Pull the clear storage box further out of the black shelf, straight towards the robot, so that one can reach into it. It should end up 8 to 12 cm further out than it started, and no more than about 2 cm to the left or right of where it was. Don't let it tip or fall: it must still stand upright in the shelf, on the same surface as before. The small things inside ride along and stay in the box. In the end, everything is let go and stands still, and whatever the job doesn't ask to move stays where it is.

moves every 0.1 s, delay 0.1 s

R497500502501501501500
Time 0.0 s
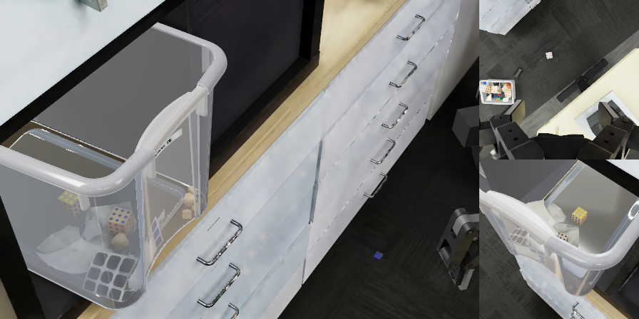C547 R564650351502600498597498524085

R490499509502503502500
R478497519504507505500
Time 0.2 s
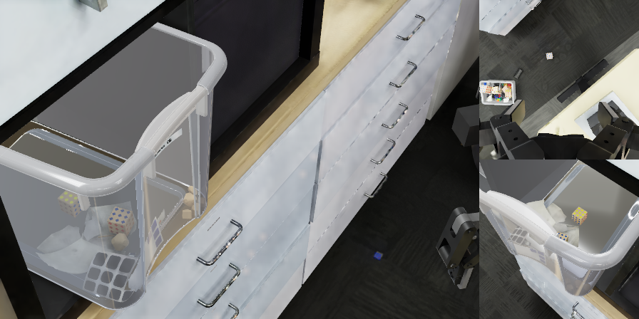C547 R563650352501600499597499523085

R466496529506510508500
R455494537507513511500
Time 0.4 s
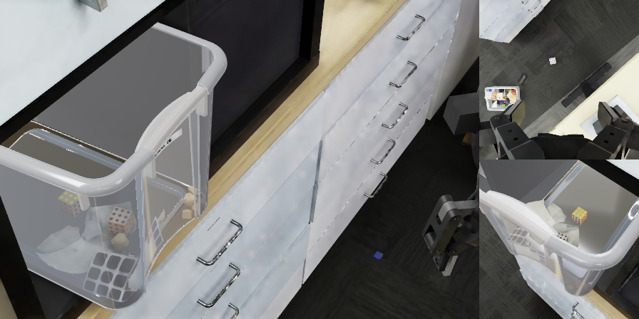C547 R561649354499600501598500520085

R447492542508515514500
R440491545508517516500
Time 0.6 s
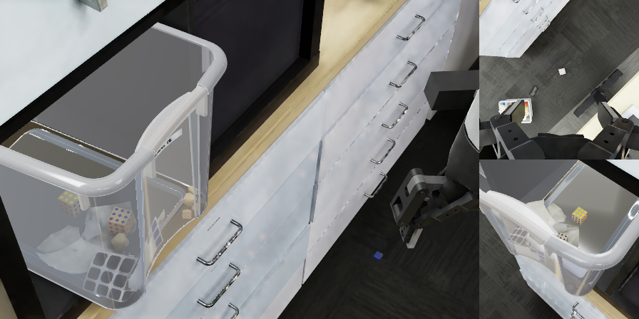C547 R550648363491599508599509510085

R434490545507518519500
R430489545506518520500
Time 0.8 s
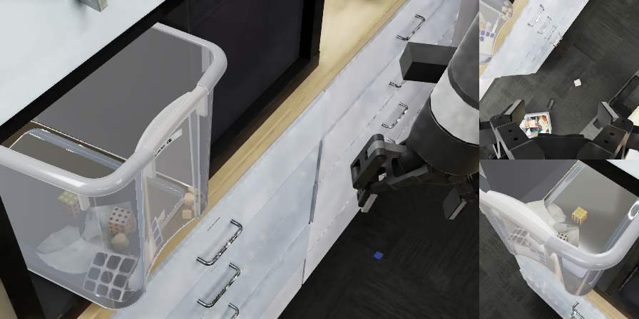C547 R542646369484598513599516503085

R429488542504518522500
R429488538503517522500
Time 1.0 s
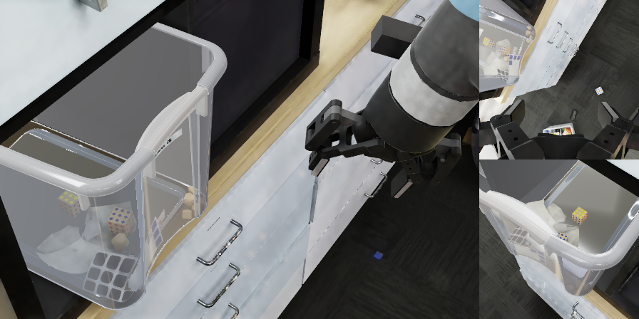C547 R526643379470593521594532490085

R432489533502515523500
R436490527501513522500
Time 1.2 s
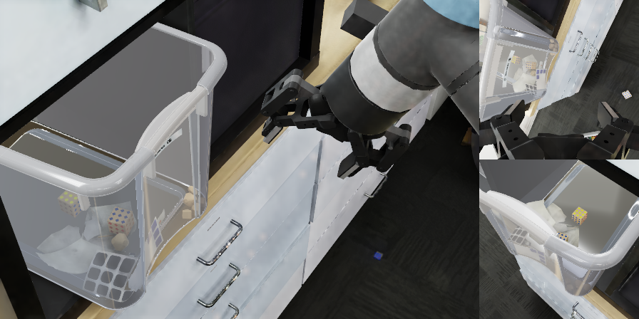C547 R513641386459588526587546481085

R443491522499510520500
R450492516498508518500
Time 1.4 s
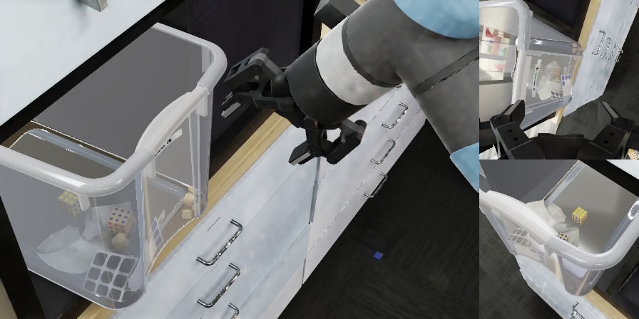C547 R501639391450581531578558475085

R460495512498506515500
R470497507498505511500
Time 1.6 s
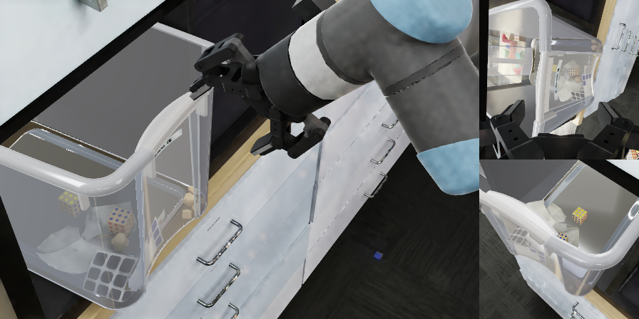C547 R494637393444576532571564471085

R482499504498503506500
R491501501499501503500
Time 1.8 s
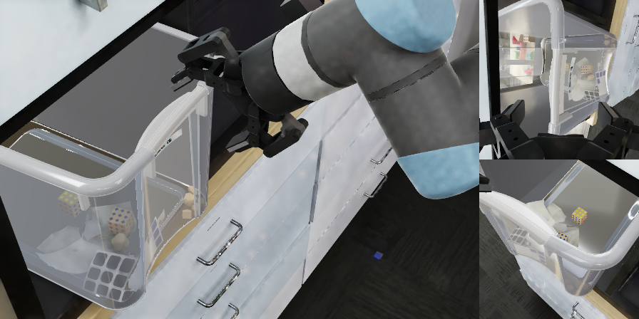C547 R487636395439572533564570468085

R497502500
R499502499
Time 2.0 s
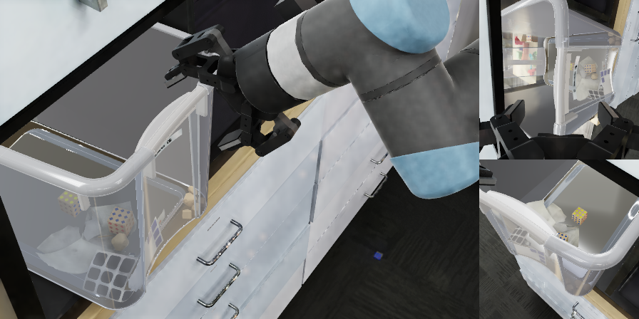C547 R486636395437570533562571467085

R500503499
R500503499
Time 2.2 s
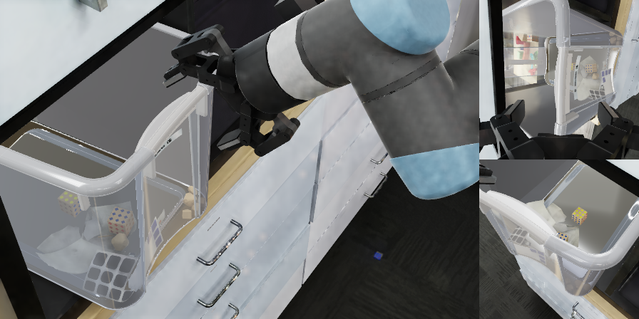C547 R486636395437570533562571467085

R500503499
R500503499
R500502499
R500502499
hold
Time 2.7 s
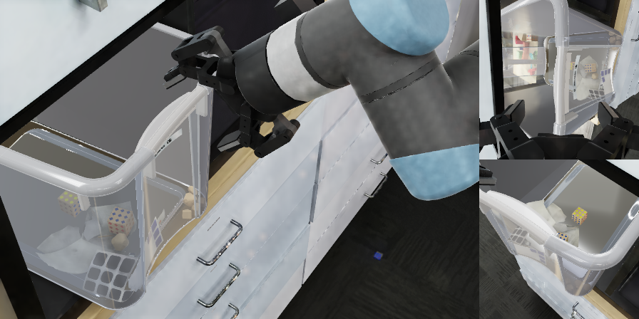C547 R486636395437571533562571467085

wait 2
R498503504500500500466
R496506507500500500466
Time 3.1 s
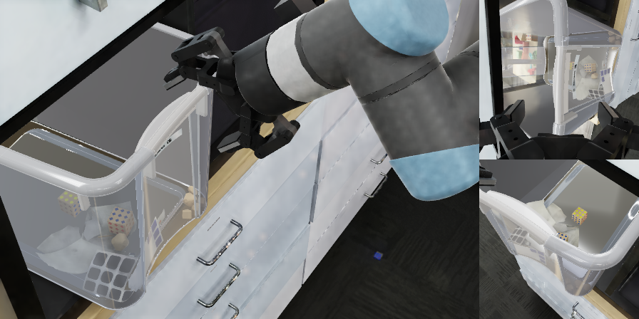C547 R486636395437571533562571467085

R494508509500500500467
R495506508500500500481
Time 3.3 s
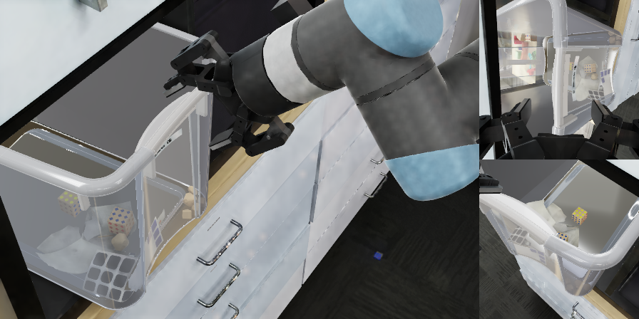C547 R485638396437571533562571467070

R495504508500500500494
R496502508
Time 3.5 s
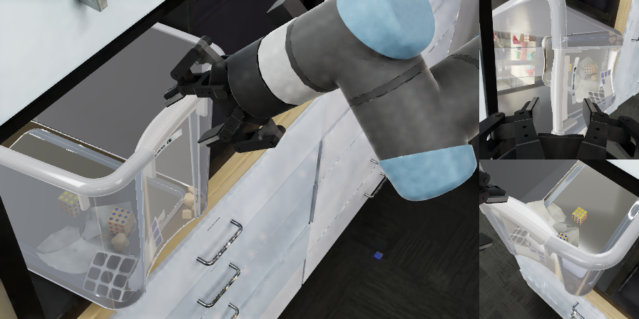C547 R484640397438571533563570466051

R496502508
R498500506
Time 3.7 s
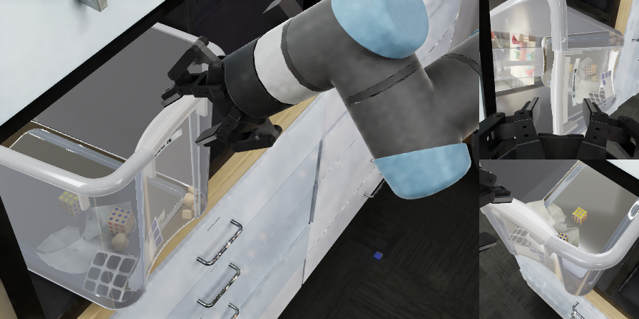C547 R483640398438571532563570466051

R497500505
R497500504
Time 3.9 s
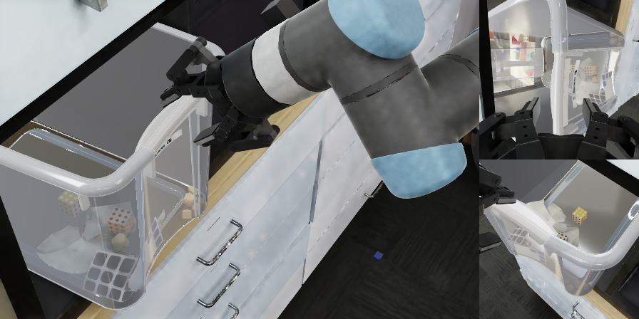C547 R483641399438571532563570466051

R496502504
R496501504
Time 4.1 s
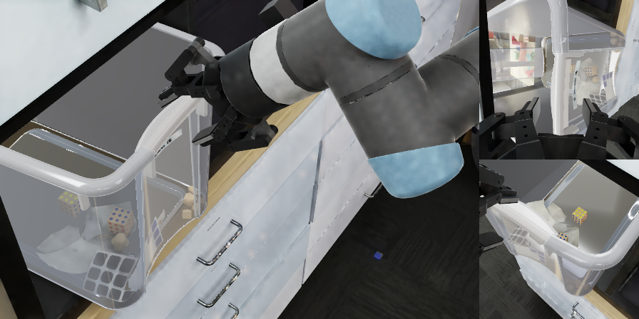C547 R482642399438571532563570466051

R496501504
R497500503
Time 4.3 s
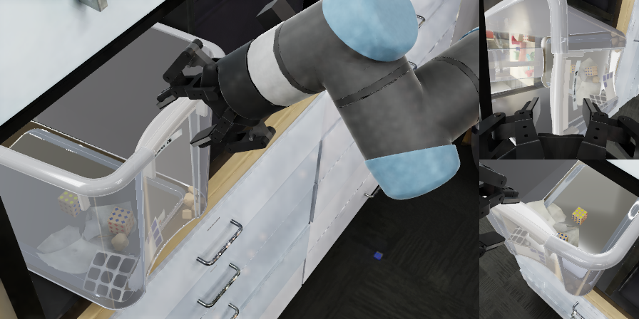C547 R482642400438571532563570466051

R497500503
R497500503
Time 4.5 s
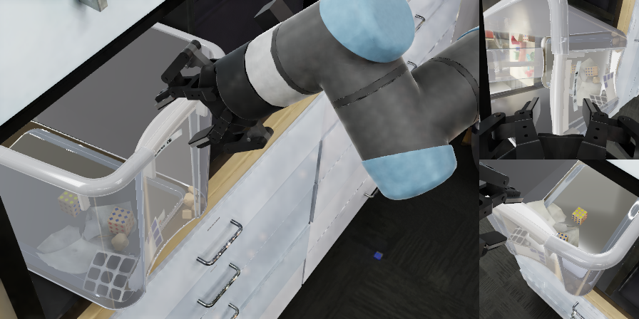C547 R481643400438571532563570466051

R497500503
R498499502
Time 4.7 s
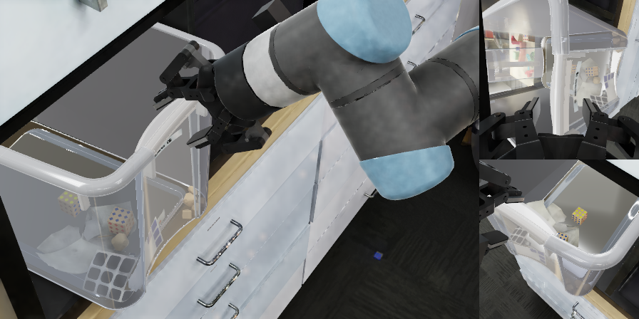C547 R481644400438571532563570466051

R498499502
R498499503
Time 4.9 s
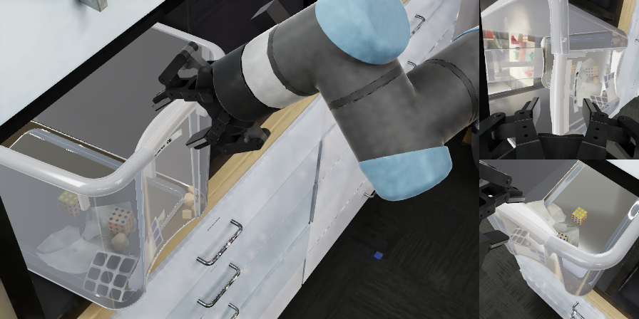C547 R480644400438571532563570466051

R498500503
R498499503
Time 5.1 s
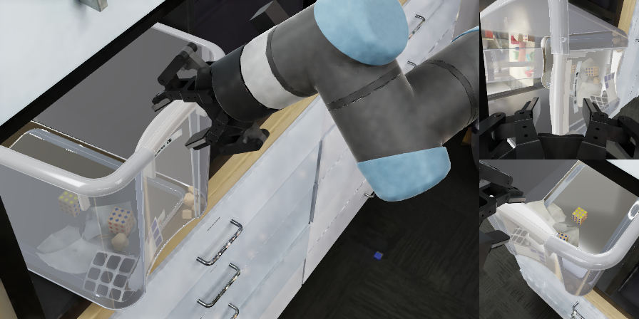C547 R480644401438571532563570466051

R498499502
R498499502
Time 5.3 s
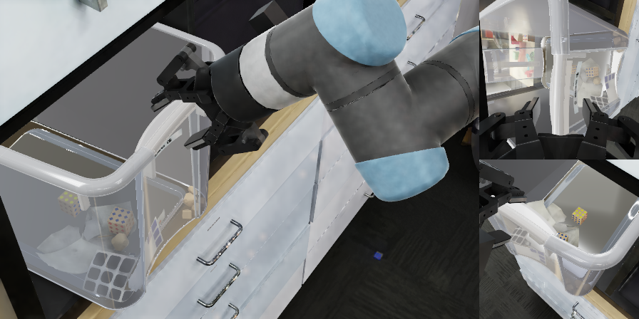C547 R480644401438571532563570466051

R498499502501500500460
R498500503501500500460
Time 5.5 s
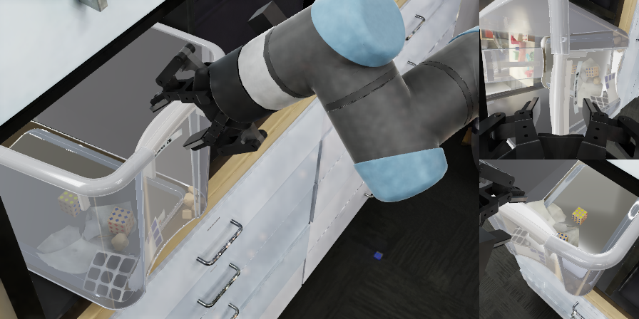C547 R479645401438571532563570466050

R498500503501500500460
R498499502501500500464
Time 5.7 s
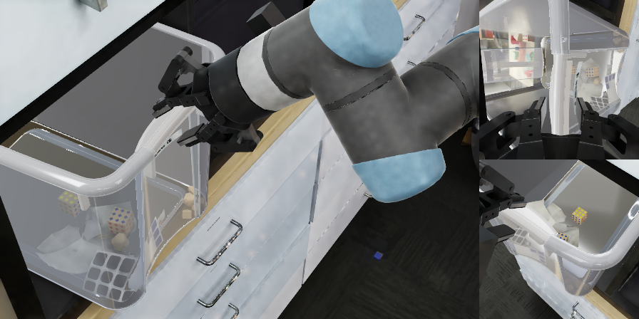C547 R479645401438571532563570467029

R499497502501500500478
R499498502501500500485
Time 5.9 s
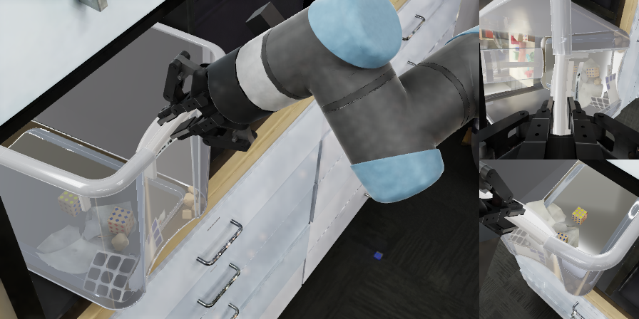C547 R479645401438571532563570467014

R500498502500500500485
R500498501500500500485
hold
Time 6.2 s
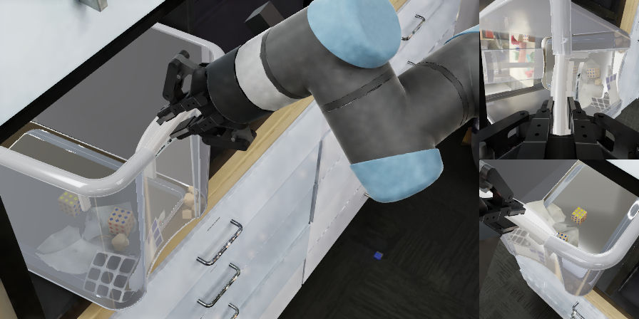C547 R479645401438571533563570467015

hold
hold
